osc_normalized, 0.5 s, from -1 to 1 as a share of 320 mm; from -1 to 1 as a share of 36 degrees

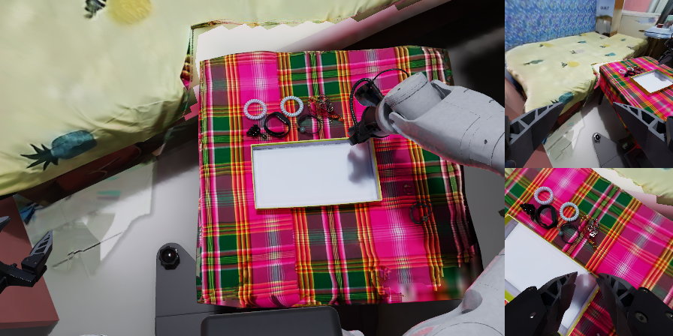R 457 -257 96, 22 18 -96, 56 -83 -3, 35. L 256 403 261, 75 -33 -57, -38 -92 3, 79. Camera 86 14 1169, 27 -2 -96, -8 -100 0

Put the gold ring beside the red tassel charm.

[-0.039, -0.035, 0.037, -0.016, 0.033, -0.081, 0.11, 0.000, 0.000, 0.000, 0.000, 0.000, 0.000, -1.00]
